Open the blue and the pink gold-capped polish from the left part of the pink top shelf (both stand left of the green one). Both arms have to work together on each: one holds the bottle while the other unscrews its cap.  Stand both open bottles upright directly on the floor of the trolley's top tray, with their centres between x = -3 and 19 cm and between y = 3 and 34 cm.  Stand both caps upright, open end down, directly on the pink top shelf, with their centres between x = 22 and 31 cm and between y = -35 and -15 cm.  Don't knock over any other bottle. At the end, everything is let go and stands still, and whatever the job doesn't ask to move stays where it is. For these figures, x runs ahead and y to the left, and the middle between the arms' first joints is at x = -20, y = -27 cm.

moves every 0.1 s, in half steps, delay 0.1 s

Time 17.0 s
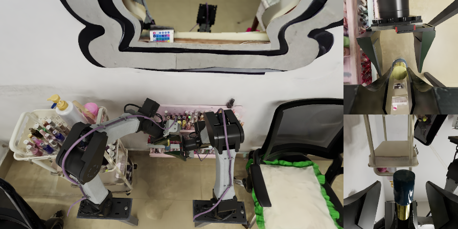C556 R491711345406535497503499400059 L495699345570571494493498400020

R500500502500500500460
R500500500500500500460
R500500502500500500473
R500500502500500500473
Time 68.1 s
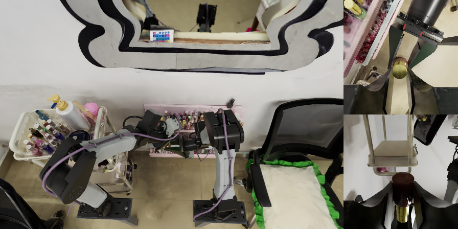C556 R491711344406534497503499400029 L495699345560573532547500412020

L494496504502432494490
L494496504502432494490
L492494503502432494490
L492494503504432494490
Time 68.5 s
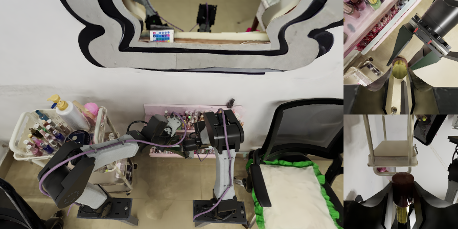C556 R491711344406534497503499400028 L495699345547574548570501429020

L492494503504430494490
L492494503504430494490
L492494503502430494490
L492492505502432496490
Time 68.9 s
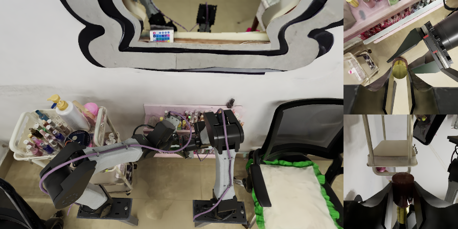C556 R490711344406534496504500400028 L495698345531573561588502453020

L494492506502432496490
L494494506504432496490
L494494504504432496490
L492492503506432496490
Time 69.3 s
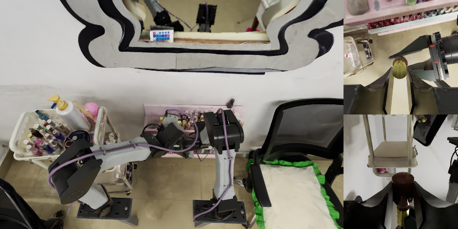C556 R490712344406535497503500400028 L495697345511573567598503481020

L494492504506432496490
L494494502506450496490
L494498502506466496490
L492500499508480499490
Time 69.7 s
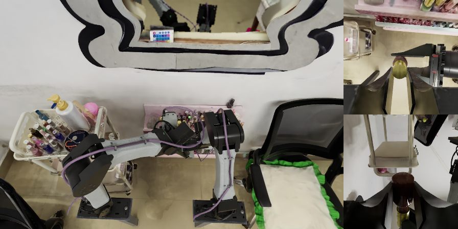C556 R491712344406535497503499400028 L495695345494573568600502507020

L492502499506488500490
L494504502506492502490
L494504502506494504490
L494504502506496504490
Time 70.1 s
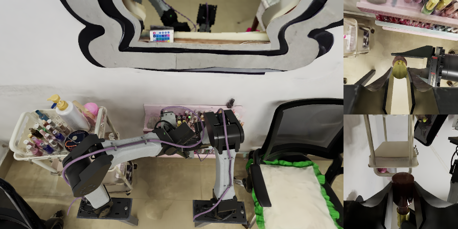C556 R491712344406535497503499400028 L495695345492573568599500512020

L494502502504496504490
L496502502
L496502502
L496500502
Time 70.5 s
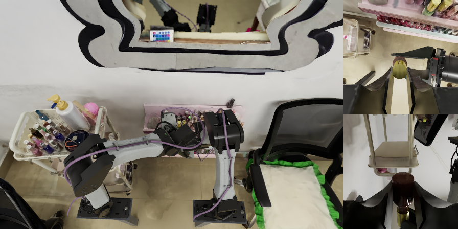C556 R491712344406535497503499400028 L495695345490571569599500514020

L496498502
L496498502
L496498502
hold
L496498502
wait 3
L498478502
L498456502
L496426506
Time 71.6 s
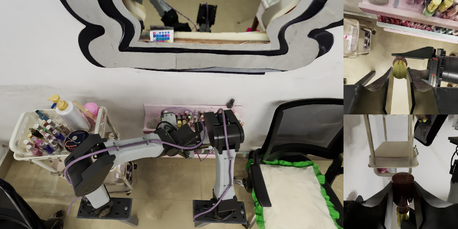C556 R491712344406535497503499400028 L495695345489571569599501514020

L495404510
L490422529502514498490
L484446545502528496490
L475484564500540496490
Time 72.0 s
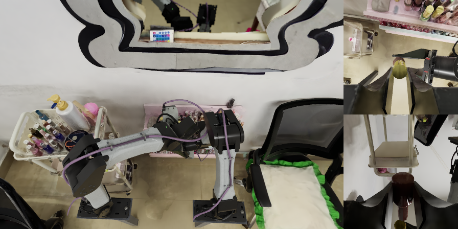C556 R491712344406535497503499400028 L495685348489571569599503512020

L486510573498548494490
L502522576501556492490
L516518583503562488490
L527508566505554486490
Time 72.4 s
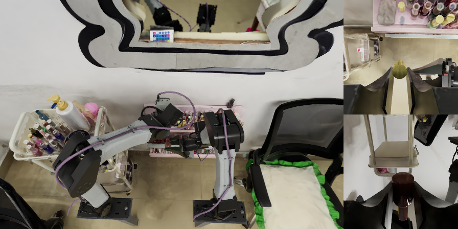C556 R491712344406535497503499400028 L487687358498574568600507496020

L527514568505554486490
L524526572503558488490
L519528562503550488490
L517528566503552488490
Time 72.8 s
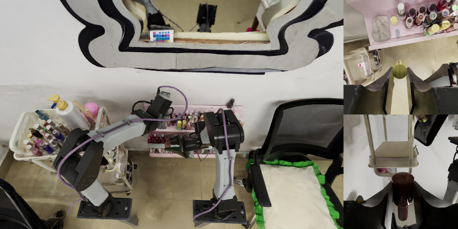C556 R491712344406535497503499400028 L485690369512574566597505476020

L524522572505558486490
L529514562507550485490
L529516566509544485490
L537512563513542483490
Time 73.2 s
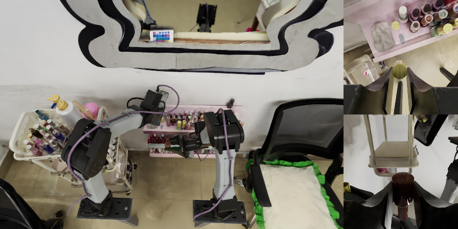C556 R491712344406535497503499400028 L482698376522578559591504459020

L539510561514538481490
L532514553513528483490
L533510545513520483490
L535506541515516483490
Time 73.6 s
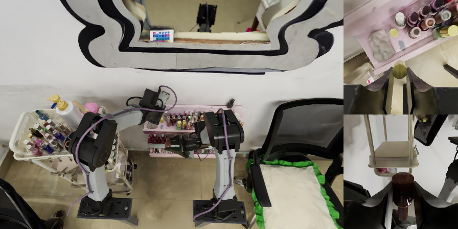C556 R491712344406535497503499400028 L482705381530578555586503449020

L533504539513512483490
L529498536513510483490
L527496534513510485490
L526496532513510485490
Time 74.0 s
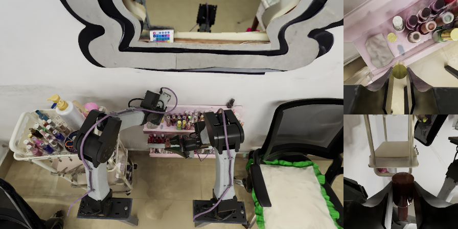C556 R491712344406535497503499400028 L484709383532577555585503447020

L526498532511508485490
L526500530511508485490
L524498528509508485490
L524490526511508485490
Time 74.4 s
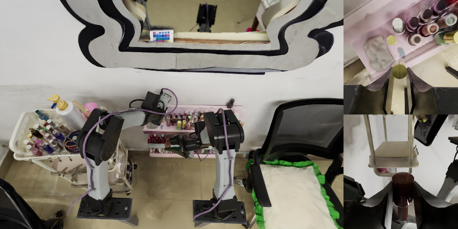C556 R491712344406535497503499400028 L484711384532577555585503447020

L522486526511508485490
L522484526511508485490
L522486522509508485490
L520486522509508485490
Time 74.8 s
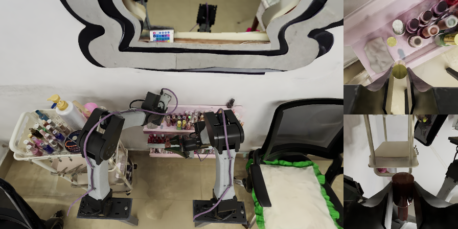C556 R491712344406535497503499400028 L484711385532577556585503447020

L520486522509508485490
L519486520509508487490
L515490513507506490490
L511492507504504494490
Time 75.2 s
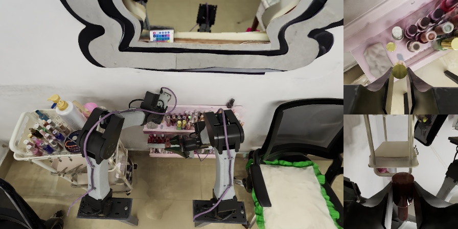C556 R491712344406535497503499400028 L486710387537573557584501445020

L506496502
hold
hold
hold
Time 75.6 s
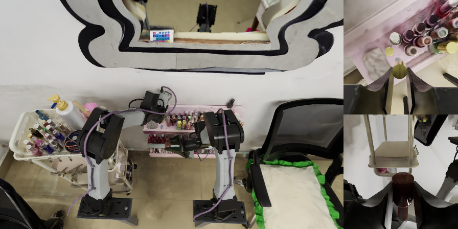C556 R491712344406535497503499400028 L487710388540571558583500444020

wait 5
L498516500
L498532500
L498548500
L498556500
L496560498
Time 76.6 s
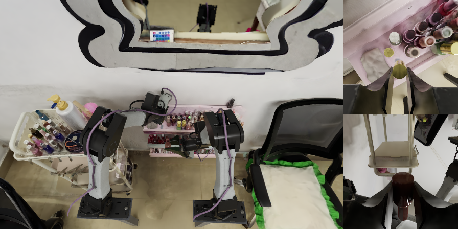C556 R491712344406535497503499400028 L487714388539572557583499444020

L496558496
L496542496
L496532498
L498526498
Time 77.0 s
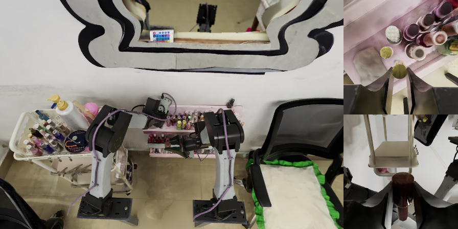C556 R491712344406535497503499400028 L487722388539573557583499444020

L496530496
L495526492
L495526490
L495522492
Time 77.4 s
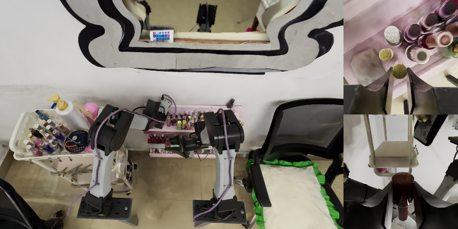C556 R491712344406535497503499400028 L488725388539572558583500444020

L495526492
L495526490
L495526490
L495524490
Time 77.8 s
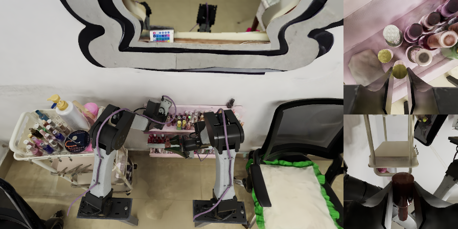C556 R491712344406535497503499400028 L488727388540571558583500444020

L495520490
L493516489
L493512487
L493512487
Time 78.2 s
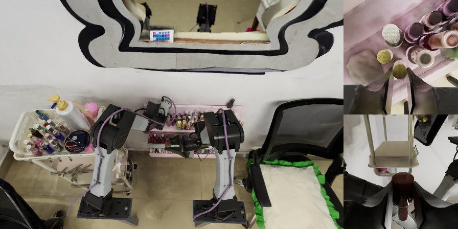C556 R491712344406535497503499400028 L488728389540571558583500444020

L493512487
L493512489
L495510492
L496504496
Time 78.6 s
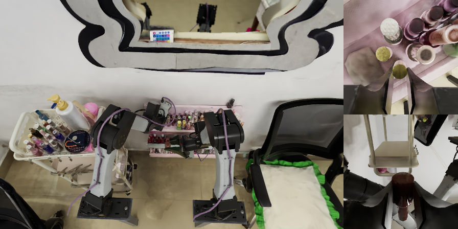C556 R491712344406535497503499400028 L487729387539572557583500444020

hold
hold
hold
hold
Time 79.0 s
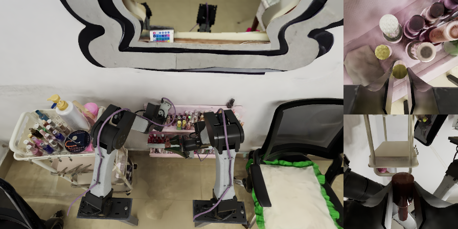C556 R491712344406535497503499400028 L487730387539572557583500444020

L500500500500500500517
L500500500500500500517
L500498500500500500515
hold
hold
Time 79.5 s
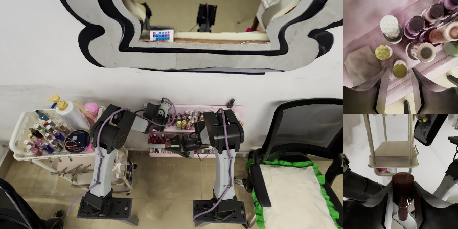C556 R491712344406535497503499400028 L487729387539572558583500444036

L500498500
L496476496
L494454494
L489424485
L484394477
L480362470
L477348466
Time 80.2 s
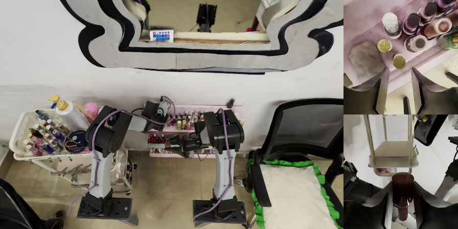C556 R491712344406535497503499400028 L486724385539573557583499444036

L483358438500502500519
L491374411496502502518
L506414396492504503511
L520442395492504503500
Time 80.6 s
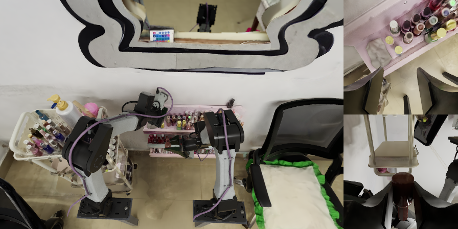C556 R491712344406535497503499400028 L484699378541569560582501443054

L528462398492502503500
L516474423492498503500
L515466431496496500500
L517458431
